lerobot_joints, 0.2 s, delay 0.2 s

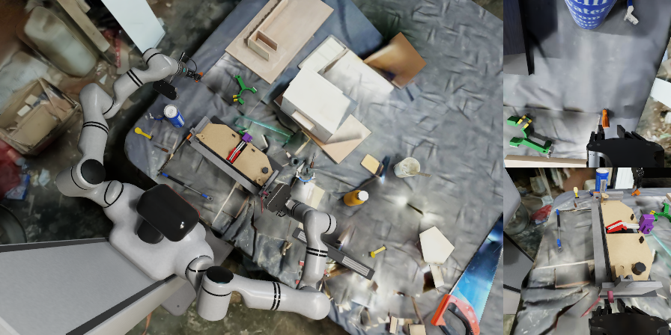R joints 32 66 -111 -88 -78 -79 113, 306 -188 95, -1 50 -87, 100 1 0, 19. L joints -46 -80 103 57 125 72 -19, 506 353 60, 38 3 -92, -9 100 -1, 31. Camera 179 -200 1321, 14 11 -98, 63 -78 0
{"right_j1.pos": 32.2, "right_j2.pos": 65.8, "right_j3.pos": -111.3, "right_j4.pos": -87.6, "right_j5.pos": -77.9, "right_j6.pos": -78.5, "right_j7.pos": 113.2, "right_grip.pos": 30, "left_j1.pos": -45.7, "left_j2.pos": -79.9, "left_j3.pos": 103.1, "left_j4.pos": 57.1, "left_j5.pos": 124.8, "left_j6.pos": 72.3, "left_j7.pos": -18.6, "left_grip.pos": 48}

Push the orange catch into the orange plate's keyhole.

{"right_j1.pos": 32.2, "right_j2.pos": 65.8, "right_j3.pos": -111.3, "right_j4.pos": -87.6, "right_j5.pos": -77.9, "right_j6.pos": -78.5, "right_j7.pos": 113.2, "right_grip.pos": 30, "left_j1.pos": -47.4, "left_j2.pos": -82.3, "left_j3.pos": 103.1, "left_j4.pos": 49.1, "left_j5.pos": 123.7, "left_j6.pos": 68.2, "left_j7.pos": -12.8, "left_grip.pos": 48}
